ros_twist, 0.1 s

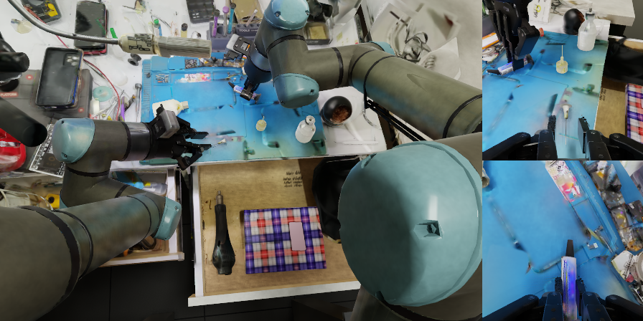R 638 -64 20, 8 15 -99, 87 -49 0, 17. L 490 63 51, 22 -71 -67, -96 -29 0, 28. Camera 193 42 776, 32 -9 -94, -9 -99 6

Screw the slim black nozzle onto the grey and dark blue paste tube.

right_twist: {linear: {x: -0.003, y: 0.002, z: -0.002}, angular: {x: 0.00, y: 0.00, z: 0.00}}
right_gripper: {position: 0.031}
left_twist: {linear: {x: 0.000, y: 0.000, z: 0.000}, angular: {x: 0.00, y: 0.00, z: 0.00}}
left_gripper: {position: 0.028}
